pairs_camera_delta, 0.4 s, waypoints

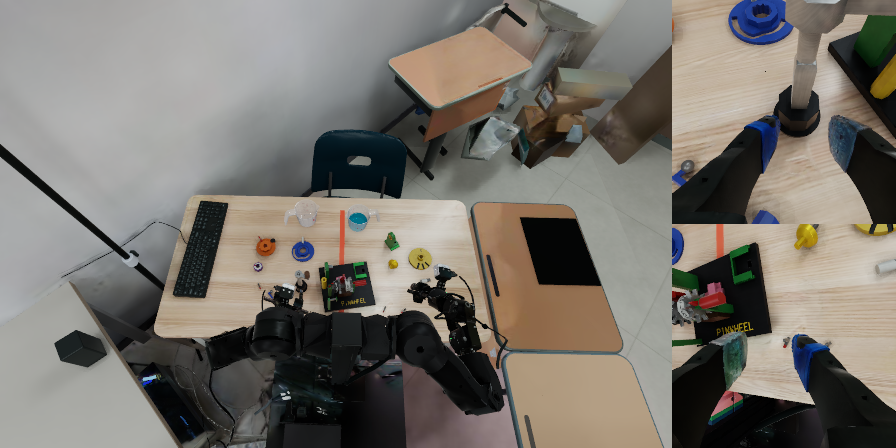R 257 202 1111, -33 -13 93, 90 24 35, 28. L -143 235 1247, 26 -46 85, 95 28 -14, 32. Camera 1268, 2 -50 -87

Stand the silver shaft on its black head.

R: position x=+0 y=+0 z=+0 grip=+1 | L: position x=+11 y=-19 z=+35 rotation rx=+0.1 ry=+0.0 rz=+0.4
